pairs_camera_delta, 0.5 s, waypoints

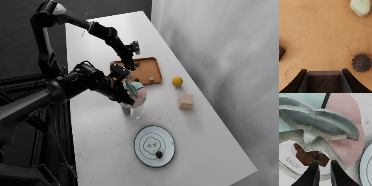R -61 17 594, 35 28 89, 78 45 -44, 12. L -39 -157 846, 41 48 78, 15 80 -57, 34. Camera 681, 0 -57 -82

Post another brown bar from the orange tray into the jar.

R: position x=+16 y=+16 z=-27 rotation rx=+5.0 ry=-1.3 rz=-2.7 grip=-11 | L: position x=-25 y=+14 z=-71 rotation rx=-1.1 ry=-0.6 rz=-1.1 grip=-11
